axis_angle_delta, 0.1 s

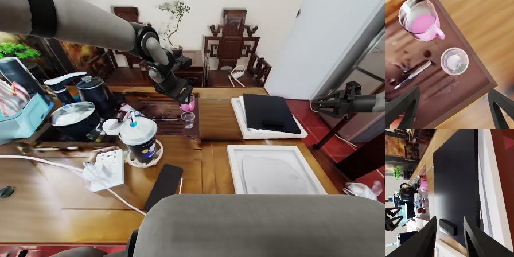R 496 -417 120, 56 69 -45, -11 -48 -87, 31. L 510 112 139, 41 -28 -87, -59 -81 -2, 81. Base. Camera 64 60 432, 69 0 -72, 0 -100 0

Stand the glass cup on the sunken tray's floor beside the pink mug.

right position: 0.0 0.0 0.0; gripper: 3.2
left position: -0.2 -0.2 -0.1; rotation: -0.65 0.58 -0.50 0.5; gripper: 8.2
base: 0.0 0.0 0.0
